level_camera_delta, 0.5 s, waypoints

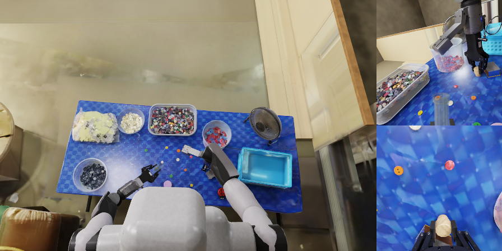R 111 1388 276, 0 100 0, 49 0 87, 25. L -151 1335 251, 72 29 63, 58 25 -78, 25. Camera 1419, 1 94 34, 100 -1 0

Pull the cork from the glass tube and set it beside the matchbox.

R499500500499500500517 L500500500500500500475
